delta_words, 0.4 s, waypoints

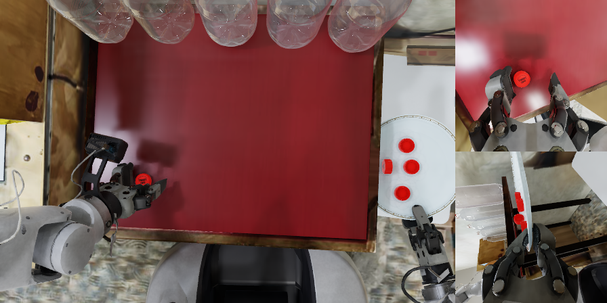R 315 1075 -95, -22 26 94, 5 97 -25, 6. L -213 987 -35, 39 85 36, 92 -34 -19, 61. Camera 1018, -6 100 2, 100 6 0

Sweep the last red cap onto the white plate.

R down 1 near 1 tipaway 0 close 6 L right 60 tipright 1 close 1
